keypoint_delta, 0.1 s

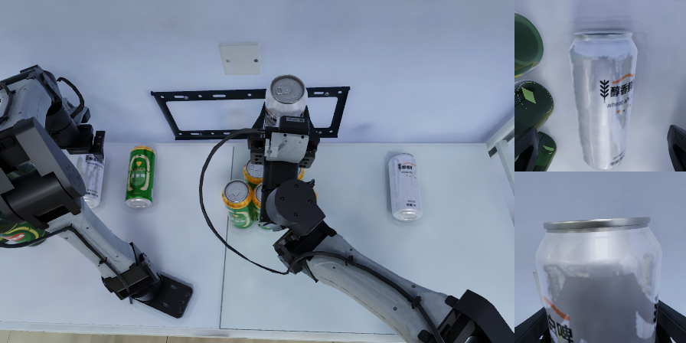R 26 447 350, 9 -22 97, 100 6 -8, 67. L -475 681 412, -17 98 -3, 98 17 11, 98. Camera 787, -4 88 47, 100 5 0

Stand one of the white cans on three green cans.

R494511502529494494446490505 L500500500505501500496499499
